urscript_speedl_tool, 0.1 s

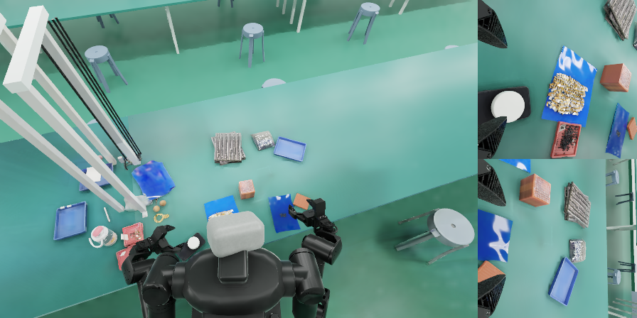R 300 1130 466, -27 56 78, 95 2 31, 92. L -307 1261 332, 54 70 46, 62 3 -78, 92. Camera 1375, 0 84 54, 100 0 0

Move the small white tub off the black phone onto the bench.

speedl(in_tool([0.000, 0.000, 0.000, 0.00, 0.00, 0.00]), a=5) # right
rq_move(0) # right
speedl(in_tool([0.017, 0.088, 0.079, -0.22, -0.05, 0.21]), a=5) # left
rq_move(0) # left
